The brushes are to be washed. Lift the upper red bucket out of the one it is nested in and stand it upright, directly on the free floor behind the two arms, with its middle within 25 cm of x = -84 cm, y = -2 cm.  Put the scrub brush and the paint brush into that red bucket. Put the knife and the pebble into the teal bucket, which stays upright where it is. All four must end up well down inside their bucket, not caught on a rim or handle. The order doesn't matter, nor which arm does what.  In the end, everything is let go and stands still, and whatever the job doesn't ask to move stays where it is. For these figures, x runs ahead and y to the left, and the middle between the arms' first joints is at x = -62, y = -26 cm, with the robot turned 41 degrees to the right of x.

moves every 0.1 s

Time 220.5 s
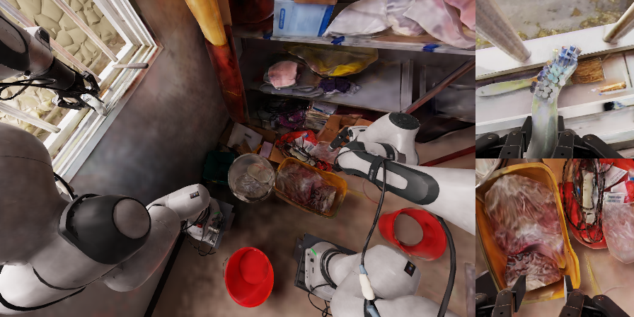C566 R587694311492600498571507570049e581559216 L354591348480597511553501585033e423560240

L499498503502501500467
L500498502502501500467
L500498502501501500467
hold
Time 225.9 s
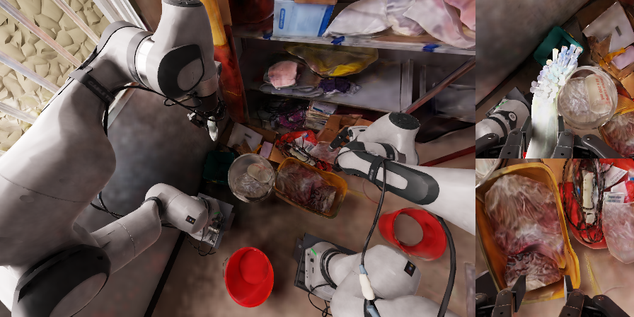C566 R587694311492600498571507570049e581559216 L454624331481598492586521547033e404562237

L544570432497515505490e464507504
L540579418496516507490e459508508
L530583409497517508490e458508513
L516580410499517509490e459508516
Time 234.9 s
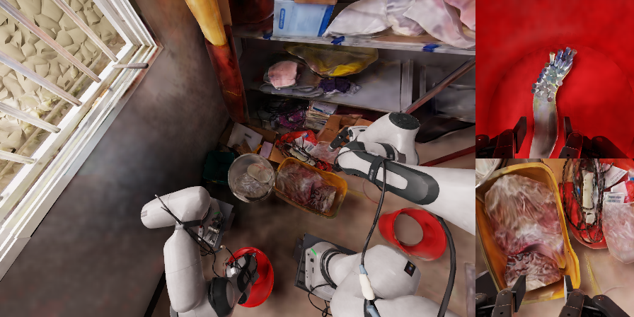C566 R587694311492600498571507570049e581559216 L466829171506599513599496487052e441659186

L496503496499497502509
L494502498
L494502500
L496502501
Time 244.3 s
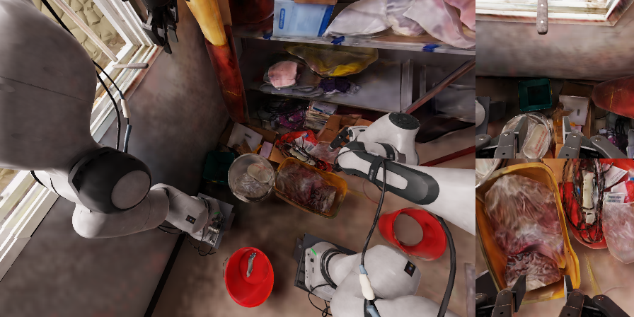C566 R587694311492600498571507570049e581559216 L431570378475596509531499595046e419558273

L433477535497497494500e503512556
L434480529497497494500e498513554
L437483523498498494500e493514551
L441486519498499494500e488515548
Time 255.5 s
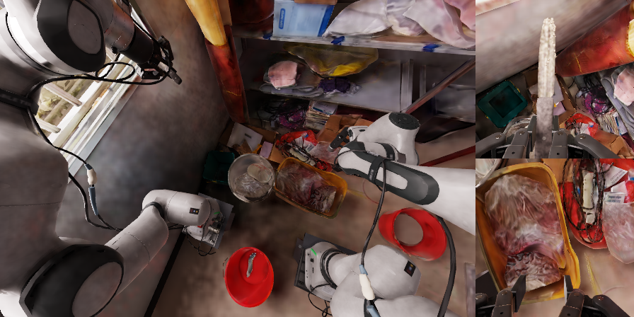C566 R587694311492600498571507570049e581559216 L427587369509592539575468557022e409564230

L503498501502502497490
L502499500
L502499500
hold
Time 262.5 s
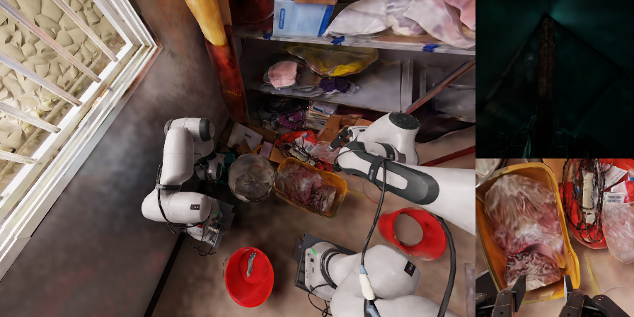C566 R587694311492600498571507570049e581559216 L416809341497600497591504541022e420640343

L500546501504501497490
L500548501504501496490
L501552501505502496490
L500543501505502496490
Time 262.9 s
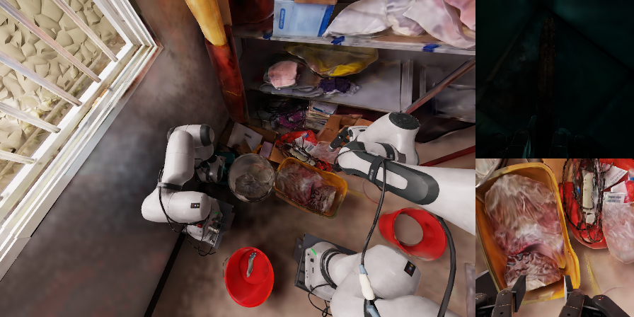C566 R587694311492600498571507570049e581559216 L416821341500600498591501541022e416652342

L500531500504501497519
L501518500504501498519
L502509501503502499519
L502504501503502499512
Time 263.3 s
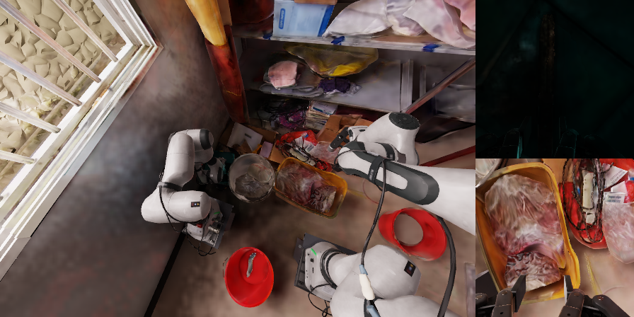C566 R587694311492600498571507570049e581559216 L416827342502600499591499542039e413658341

L502502500503502499500
L501502498502502500500
L500502496
L499502496
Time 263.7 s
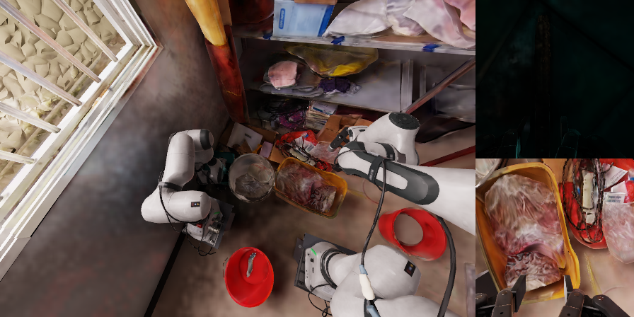C566 R587694311492600498571507570049e581559216 L416827342503600501591497540040e413659341

L498501497
L498500499
L498500501
L498499501
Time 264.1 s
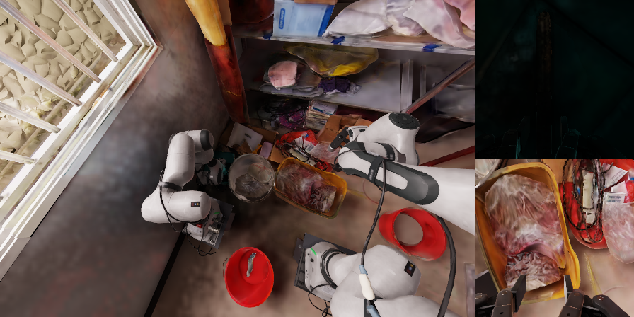C566 R587694311492600498571507570049e581559216 L416827341502600501592497540040e413660341

L499482502
L500466501499500503500
L501442501498500505500
L501422499496500506500
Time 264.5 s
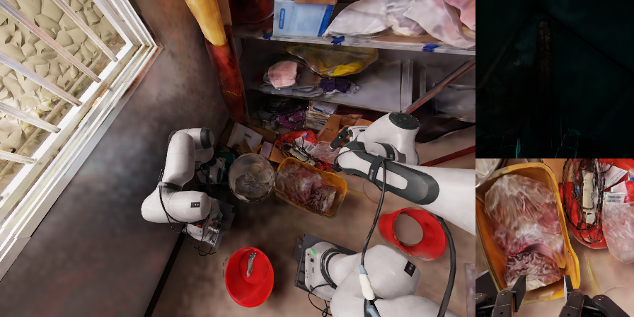C566 R587694311492600498571507570049e581559216 L416822343501600502592498539040e416654342

L502408498496499507500
L501424494496498505500
L500422490495498505500
L500420487494497504500
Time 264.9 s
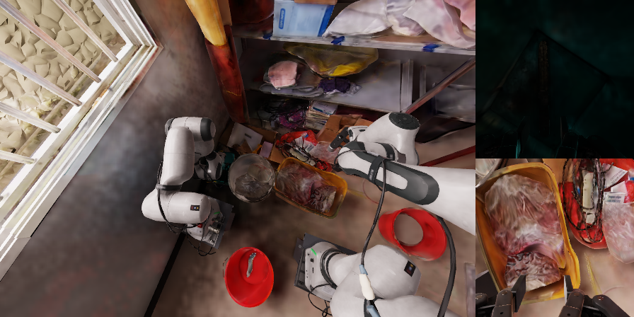C566 R587694311492600498571507570049e581559216 L417802346497600503593502538040e423635343

L500413488494497504500
L500430489495497503500
L502425490495498502500
L504422490495498502500
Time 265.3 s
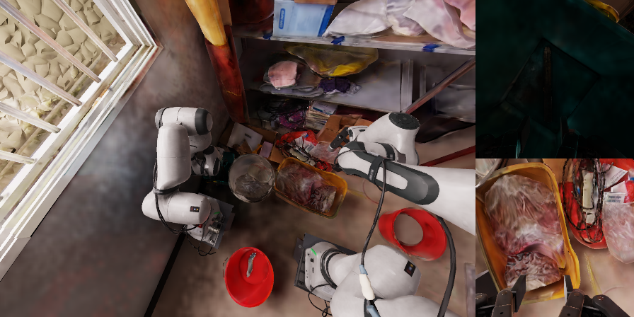C566 R587694311492600498571507570049e581559216 L418784347495600502592504538040e426616339

L504414491496498501500
L503431490496497501500
L504426490497497501500
L502446488496497501500
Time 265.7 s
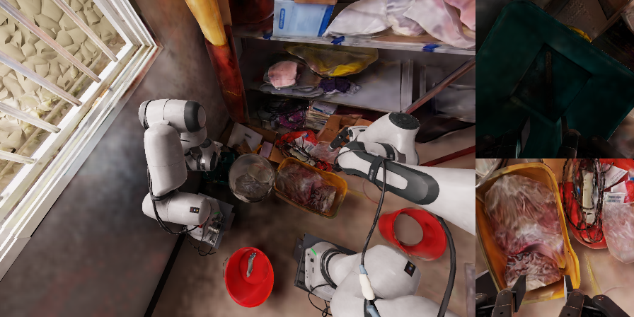C566 R587694311492600498571507570049e581559216 L419767348494600501592505538040e426598332

L502462487497498501500
L502477487497498501500
L500487487497498501500
L500492488497498501500
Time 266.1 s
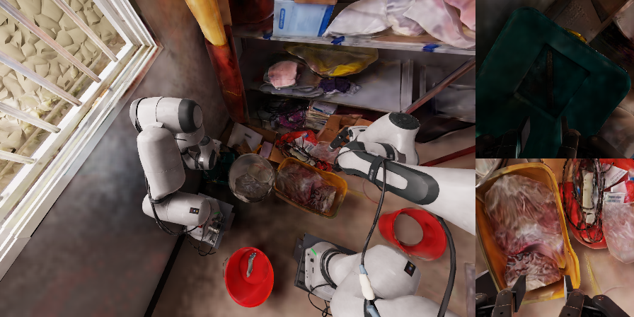C566 R587694311492600498571507570049e581559216 L419761347494600500592505538040e427591327

L499493489497498501500
L500493493
L501493496
L501495499
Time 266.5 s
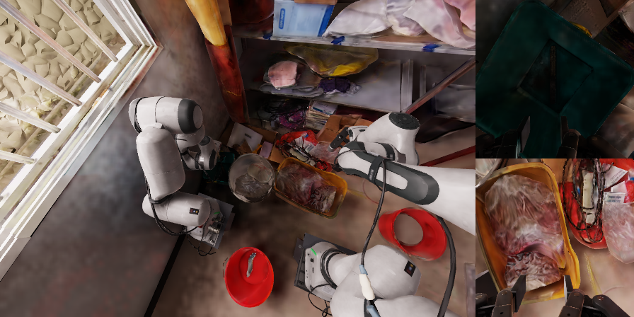C566 R587694311492600498571507570049e581559216 L419759345493600498592507539040e428589326

L500497500
hold
hold
L500502500
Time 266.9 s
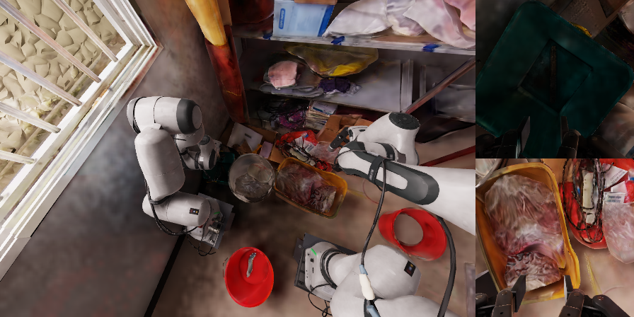C566 R587694311492600498571507570049e581559216 L419759344493600498592507540040e428588325

L500502500
L500502500
L500502500
L500502500
L500502500
L500502500
L500502500
L500502500
L500502501
L500502501
L500502501
L500501502
L500501502
L500501503
L500501503
L500494504500506499500
L499487504500511499500
L498477505499519499493
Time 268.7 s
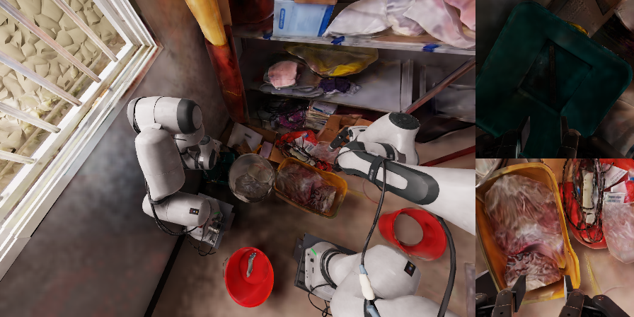C566 R587694311492600498571507570049e581559216 L419758345493600498594507534040e428587325

L496467505499524500493
L495459504498527500495
L496454501498528500500
L498452498497528500500
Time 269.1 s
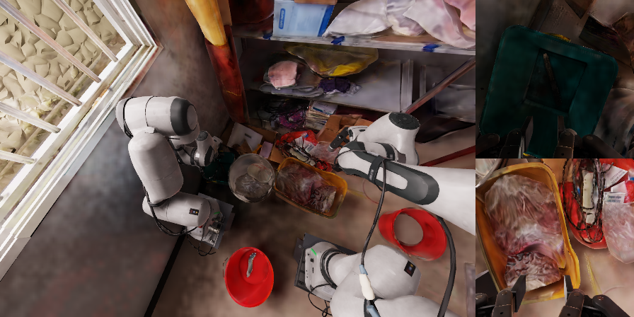C566 R587694311492600498571507570049e581559216 L418752349493600499599507512033e426582320

L498452496497529500500
L498452495497529500500
L498453494497529500500
L497454494497529500500
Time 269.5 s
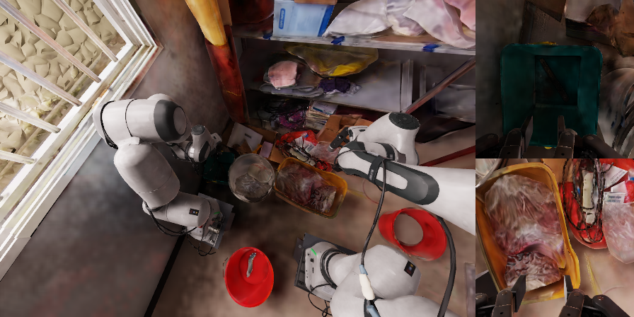C566 R587694311492600498571507570049e581559216 L418740351493600499598507480034e423572309

L497455494497529500500
L495455495497529500500
L495455495497529500500
L495456495498529500500
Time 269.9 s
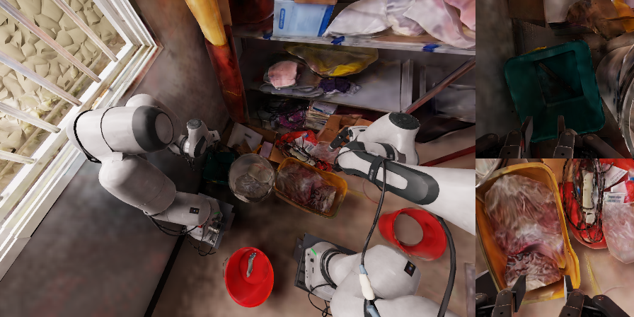C566 R587694311492600498571507570049e581559216 L417730353492600499588506453034e420565298

L496456494498529500500
L496457493498529500500
L496457493497529501500
L496458493497529500500
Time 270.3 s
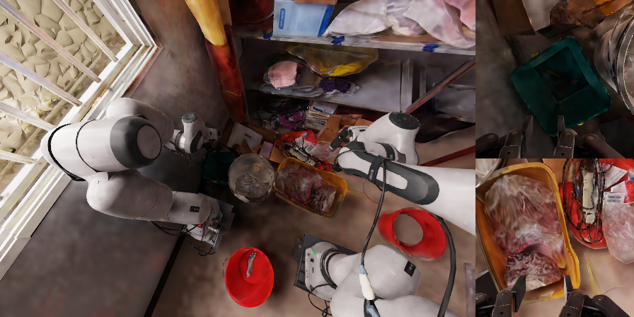C566 R587694311492600498571507570049e581559216 L416720354492600500573506432034e417561288

L497458494497528500500
L497459494497528500500
L497459494497528500500
L497459495497529500500
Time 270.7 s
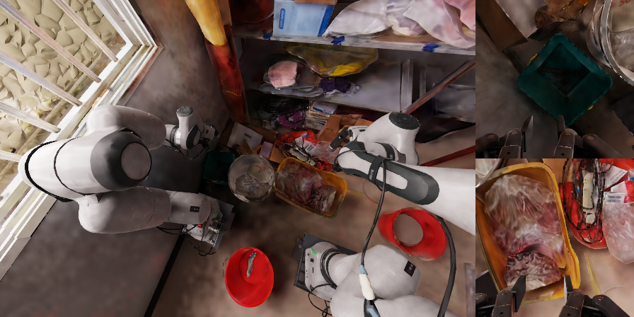C566 R587694311492600498571507570049e581559216 L415709355491600500547504412034e416558275

L498459496497529500500
L498459498497528500500
L499460499497528499500
L499460499497528499500
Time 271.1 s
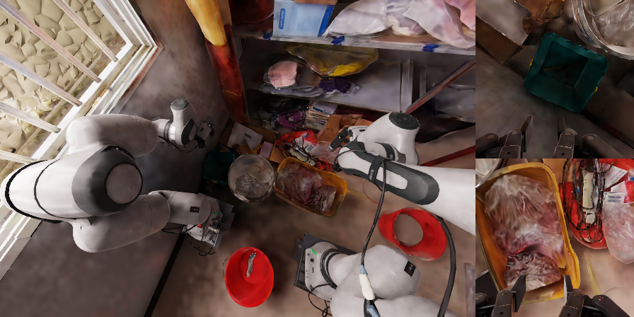C566 R587694311492600498571507570049e581559216 L413698356490599501520503402034e414557265

L499461499496529499500
L500471497497520499500
L502481496498512499500
L502491494498506499500
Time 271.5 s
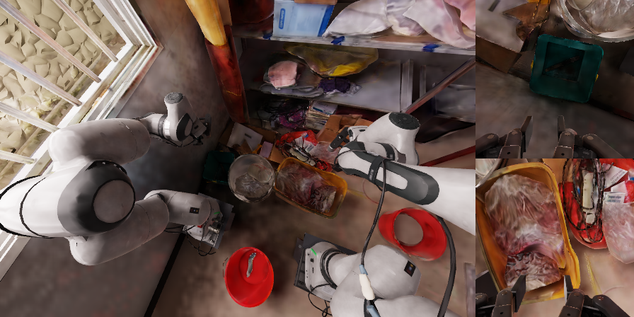C566 R587694311492600498571507570049e581559216 L413691357490600501501502400034e413557258

L502496494498503499500
L502498494
L502498494
L502497495
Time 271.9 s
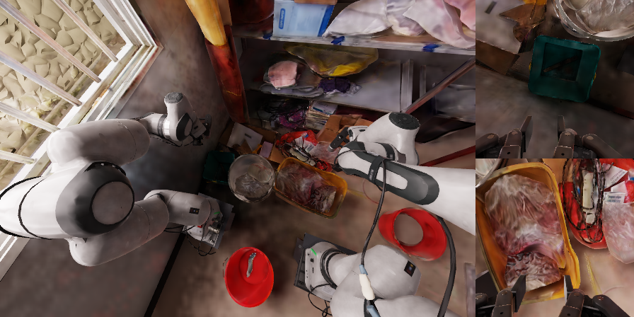C566 R587694311492600498571507570049e581559216 L413690356491600500499500400034e412557258

L501497497
L501497498
L500498499
hold
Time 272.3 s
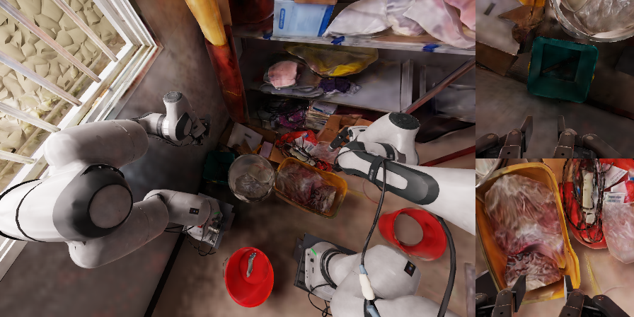C566 R587694311492600498571507570049e581559216 L413689356491600500498500400034e412557257

hold
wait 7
L498488499499508501500
L496475499499517501500
L490454493499522502500
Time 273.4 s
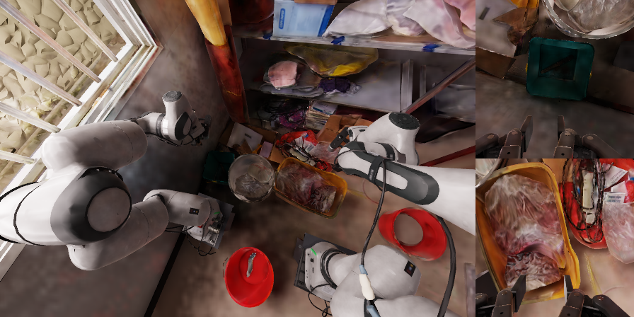C566 R587694311492600498571507570049e581559216 L413687355491600499489498401034e411558253

L484437488499524502500
L477426478501521503500
L473422471502517504500
L470424464503512504500
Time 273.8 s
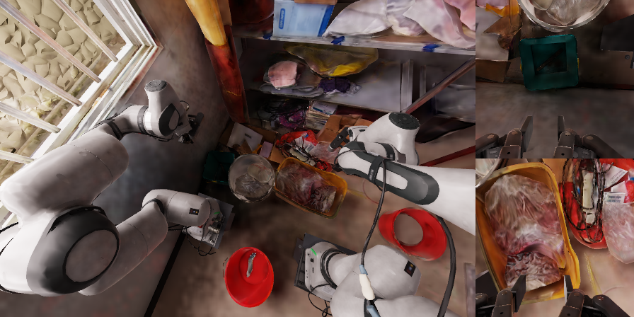C566 R587694311492600498571507570049e581559216 L408669348490599498470495405034e407562236

L468427459504508505500
L466430457505504505500
L464432456505502505500
L463432456505500506500
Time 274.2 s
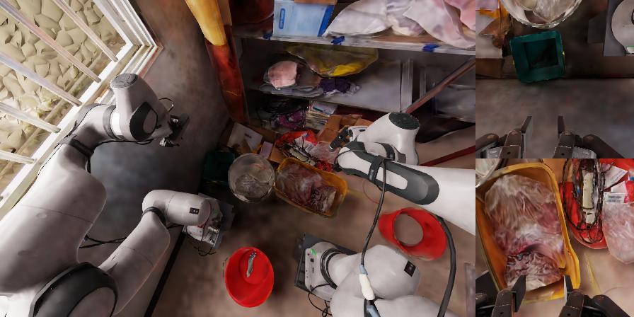C566 R587694311492600498571507570049e581559216 L402651337488599500465496406034e404571217

L463432457505500506500
L463432457504500507500
L463432458504499507500
L462432458503499508500
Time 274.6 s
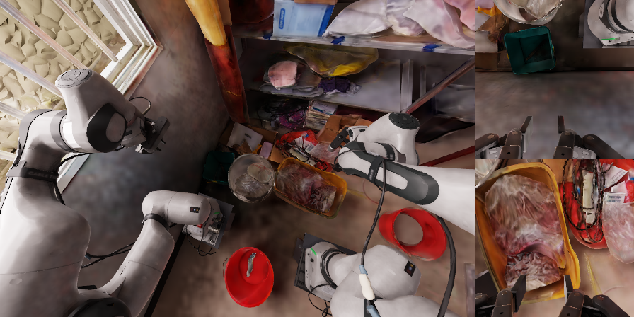C566 R587694311492600498571507570049e581559216 L392631322487599504464499407034e404584202

L462431459503499508500
L461430460503498508500
L460429462503498508500
L457429465502498508500
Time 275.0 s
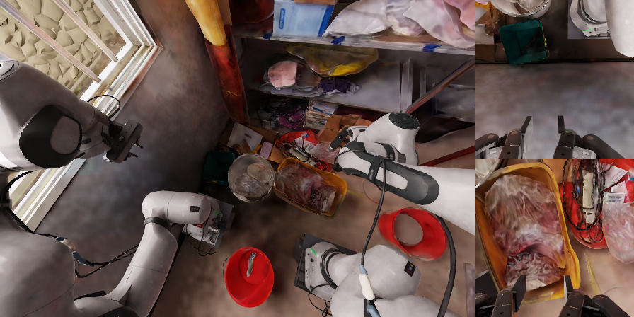C566 R587694311492600498571507570049e581559216 L383613309483598507463501407034e405591197

L455428467501498508500
L451428472501498507500
L448427476501497506500
L445427481500497506500
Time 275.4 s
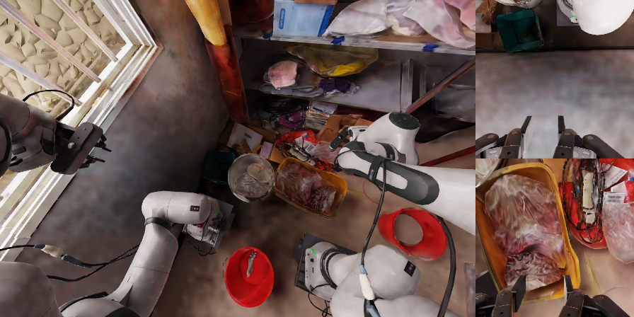C566 R587694311492600498571507570049e581559216 L371594299479597511463503407034e405591196

L443427485499497505500
L441427490498497505500
L456444497497497505500
L456443499497497505500
